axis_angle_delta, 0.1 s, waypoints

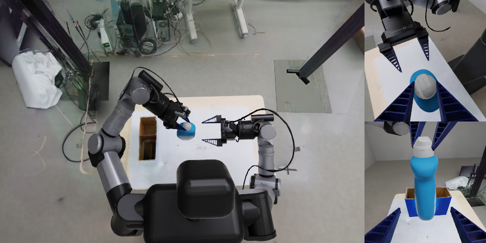R 340 -81 376, 6 98 -18, 100 -6 0, 84. L 344 1 461, -33 -68 -66, -89 45 -1, 37. Camera 57 41 1389, 31 -2 -95, -4 -100 1

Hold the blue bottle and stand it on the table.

right position: 0.0 0.0 0.0; gripper: 8.4
left position: 0.0 0.0 0.1; rotation: -0.03 -0.35 0.94 1.0; gripper: 0.0
